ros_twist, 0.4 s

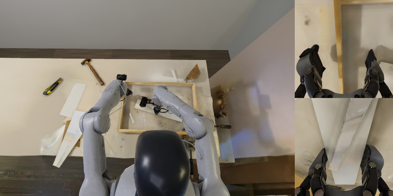R 515 -28 12, 1 2 -100, 96 -28 1, 72. L 636 214 30, 37 -3 -93, -3 -100 3, 87. Camera 40 21 1161, 44 2 -90, 3 -100 -1

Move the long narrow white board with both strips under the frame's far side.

right_twist: {linear: {x: 0.000, y: 0.000, z: 0.000}, angular: {x: 0.00, y: 0.00, z: 0.00}}
right_gripper: {position: 0.031}
left_twist: {linear: {x: 0.000, y: 0.002, z: 0.000}, angular: {x: 0.01, y: 0.00, z: 0.00}}
left_gripper: {position: 0.087}
